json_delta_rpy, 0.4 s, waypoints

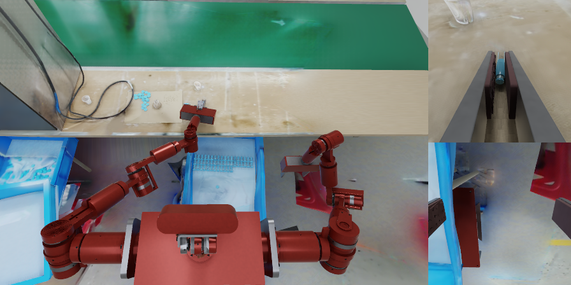R 315 -407 245, -3 -1 -100, 2 -100 1, 94. L 705 10 251, 85 -17 -50, -19 -98 0, 7. Camera -19 -23 1315, 42 -2 -91, -1 -100 2

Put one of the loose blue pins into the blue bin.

{"right": {"position": {"x": 0.2, "y": 0.1, "z": -0.2}}, "left": {"position": {"x": -14.2, "y": -1.6, "z": 34.8}, "rotation": {"roll": 0.0, "pitch": 0.0, "yaw": 0.1}, "grip": 0.00}}
